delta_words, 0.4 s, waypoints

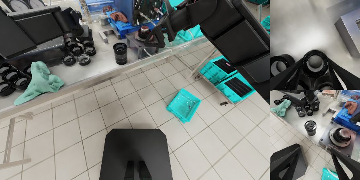R 66 191 348, -67 67 32, 43 0 90, 85. L -295 322 523, -3 91 42, 100 0 6, 66. Base. Camera 343, 1 87 49, 100 -2 0

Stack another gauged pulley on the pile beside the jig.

R right 0 tipaway 0 open 1 L right 49 up 64 near 25 tipnear 1 cw 8 close 12 B500500500
